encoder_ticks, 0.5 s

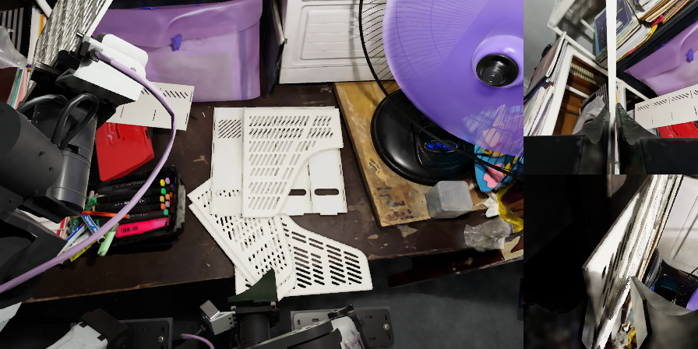R joints 105 110 32 -39 61 29, 106 -84 12, 90 1 -43, 43 2 90, 34. L joints -33 63 83 -20 -33 45, 327 153 476, 100 0 -1, -1 -70 -71, 5. Camera 29 -64 821, 37 -2 -93, -5 -100 0
3242,3296,2410,1602,2741,2382,34,1671,2770,2991,1817,1673,2560,5

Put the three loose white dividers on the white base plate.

3240,3222,2498,1365,2745,2429,22,1671,2770,2991,1817,1673,2560,0
